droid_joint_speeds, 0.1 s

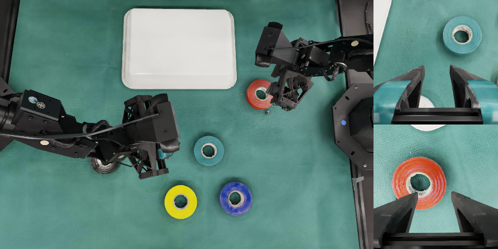R joints -21 -11 57 0 29 -1, 96 -223 51, 9 23 -97, 94 -35 0, 37. L joints -14 8 31 53 23 -71, -42 12 95, 18 -62 -76, -97 -24 -3, 32. Camera -131 3 678, 19 -3 -98, 1 -100 3

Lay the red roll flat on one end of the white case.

[0.00, 0.02, 0.00, 0.00, -0.01, -0.01, 0.47, -0.16, 0.28, -0.45, -0.39, 0.29, 0.53, 0.46]
